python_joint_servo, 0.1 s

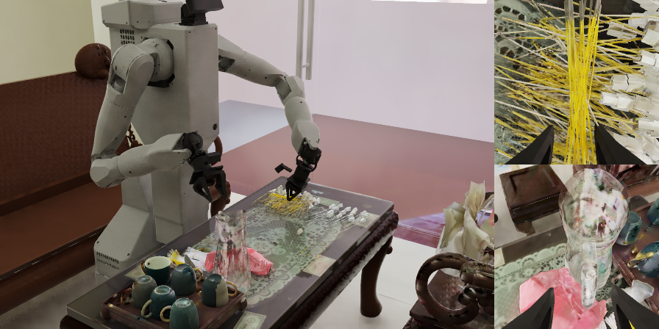R joints 23 -6 -3 136 -33 -51 -44, 431 -312 253, 75 -34 -56, -41 -91 -1, 49. L joints 45 55 -80 -99 -21 -40 77, 386 228 50, -37 -5 -93, -12 99 -1, 34. Camera 1363 -1508 912, -53 77 -34, 82 57 0
right.servo_j([0.406, -0.110, -0.049, 2.381, -0.574, -0.897, -0.764])
right.gripper.move(0.049)
left.servo_j([0.780, 0.957, -1.400, -1.734, -0.373, -0.690, 1.349])
left.gripper.move(0.034)

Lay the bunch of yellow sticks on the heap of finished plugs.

right.gripper.move(0.050)
left.servo_j([0.778, 0.961, -1.400, -1.739, -0.372, -0.689, 1.347])
left.gripper.move(0.036)
